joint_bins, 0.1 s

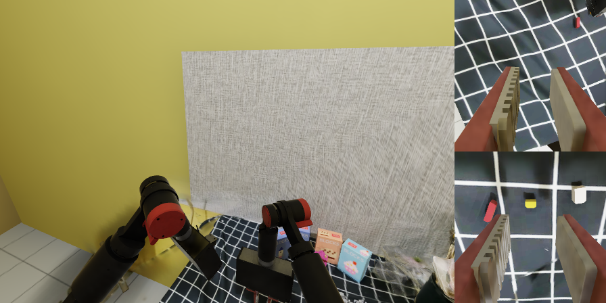R joints 150 -117 -87 -51 -17 114 38, 483 -93 52, -1 0 -100, -39 -92 1, 26. L joints -132 -111 137 -97 -19 118 -16, 490 55 181, 24 -25 -94, -73 -68 0, 17. Torso joints 480. Base. Camera 95 1 663, 92 0 -38, 0 -100 0

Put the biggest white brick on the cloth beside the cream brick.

128 128 128 128 128 128 128 95 128 128 128 128 128 128 128 55 128 128 128 128
